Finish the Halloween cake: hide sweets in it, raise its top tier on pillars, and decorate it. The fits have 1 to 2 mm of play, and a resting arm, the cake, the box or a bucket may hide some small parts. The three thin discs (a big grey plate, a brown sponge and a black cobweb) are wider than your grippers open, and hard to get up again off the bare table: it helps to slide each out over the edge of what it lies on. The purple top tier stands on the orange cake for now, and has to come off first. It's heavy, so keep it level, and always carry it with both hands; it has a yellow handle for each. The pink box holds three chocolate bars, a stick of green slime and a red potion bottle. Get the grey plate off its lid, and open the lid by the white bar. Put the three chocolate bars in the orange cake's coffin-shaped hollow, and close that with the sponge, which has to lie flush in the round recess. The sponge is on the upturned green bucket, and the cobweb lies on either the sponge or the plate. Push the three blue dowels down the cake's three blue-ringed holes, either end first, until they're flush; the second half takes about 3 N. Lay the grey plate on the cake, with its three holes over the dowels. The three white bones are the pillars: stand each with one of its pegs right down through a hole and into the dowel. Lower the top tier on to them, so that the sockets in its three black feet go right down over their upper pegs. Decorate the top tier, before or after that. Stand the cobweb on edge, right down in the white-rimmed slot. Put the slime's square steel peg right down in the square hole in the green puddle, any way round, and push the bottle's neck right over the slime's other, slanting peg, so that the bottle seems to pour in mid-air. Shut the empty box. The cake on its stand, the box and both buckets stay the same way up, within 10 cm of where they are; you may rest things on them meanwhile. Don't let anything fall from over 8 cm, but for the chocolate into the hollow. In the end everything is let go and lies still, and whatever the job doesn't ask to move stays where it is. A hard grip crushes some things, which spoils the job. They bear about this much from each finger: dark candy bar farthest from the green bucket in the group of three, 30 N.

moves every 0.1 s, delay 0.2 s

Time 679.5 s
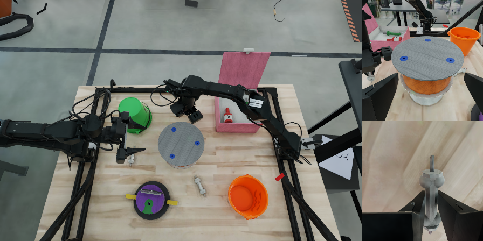C564 R505716369494599512448487585013 L466671313593536503503500400079

R482476505501502517490
R478468505501501522490
R477458505502501525490
R478450504503500527490
R481445503503499529490
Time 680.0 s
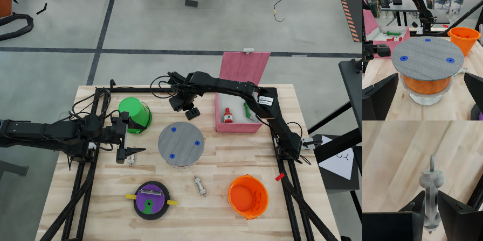C564 R496703372465592515457470585013 L466671313593536503503500400079

R485440502504498530490
R490439500504497529490
R495438497505497527490
R500441494505496525490
R505448493505496522490
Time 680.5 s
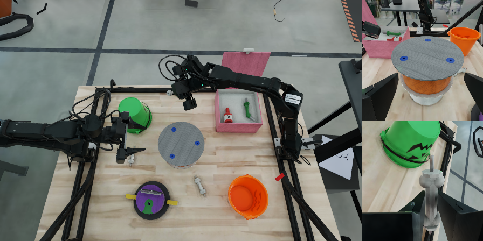C564 R489674373424562519476447581013 L466671313593536503503500400079

R506457492504496518490
R506468494504497513490
R504481496502498508490
R502494497501499503490
hold
